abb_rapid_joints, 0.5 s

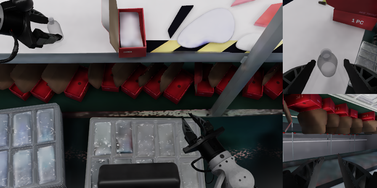R joints -123 -106 120 -122 176 0 -62, 343 -178 204, 87 46 -15, -47 88 1, 31. L joints 119 39 -113 -87 -89 19 -53, 503 214 462, 36 -61 -71, -87 -49 -2, 60. Camera 1 13 1117, 42 -4 -90, -2 -100 4
T_ROB_R: MoveAbsJ [-122.8,-106.0,120.0,-122.4,175.6,0.5,-61.7], vmax, fine, tool0;
T_ROB_R: g_MoveTo 31.4;
T_ROB_L: MoveAbsJ [119.0,38.6,-112.6,-86.9,-88.9,19.5,-52.5], vmax, fine, tool0;
T_ROB_L: g_MoveTo 59.9;

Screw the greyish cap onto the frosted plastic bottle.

T_ROB_R: g_MoveTo 31.9;
T_ROB_L: MoveAbsJ [110.2,36.1,-109.2,-83.0,-84.3,22.5,-63.4], vmax, fine, tool0;
T_ROB_L: g_MoveTo 60.2;
